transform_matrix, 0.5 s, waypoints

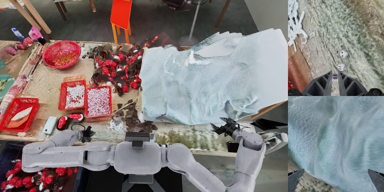R 255 -508 302, 72 38 -58, 48 -88 2, 78. L 228 391 37, 39 -41 -83, -71 43 -55, 7. Camera -102 -33 1264, 49 1 -87, 3 -100 0
right matrix: 0.505 0.483 0.715 0.255 0.293 -0.876 0.384 -0.508 0.812 0.016 -0.584 0.302; gripper: 0.078
left matrix: -0.583 -0.714 0.388 0.228 -0.803 0.433 -0.409 0.391 0.125 -0.550 -0.826 0.037; gripper: 0.007

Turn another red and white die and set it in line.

left matrix: -0.770 -0.182 0.611 0.196 -0.333 0.932 -0.142 0.382 -0.544 -0.313 -0.778 0.032; gripper: 0.000
